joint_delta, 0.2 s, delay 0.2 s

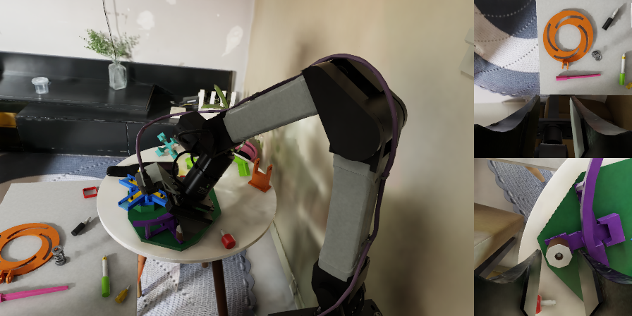R joints 36 99 59 -36 -29 -60, 237 -71 43, -10 52 -85, 98 17 -1, 41. L joints -2 78 85 -72 -1 -1, 268 302 238, 42 0 -91, -1 -100 -1, 35. Camera -269 -20 560, 80 -24 -55, -21 -97 11

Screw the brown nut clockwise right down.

R500500501501500500459 L500500500500500500499
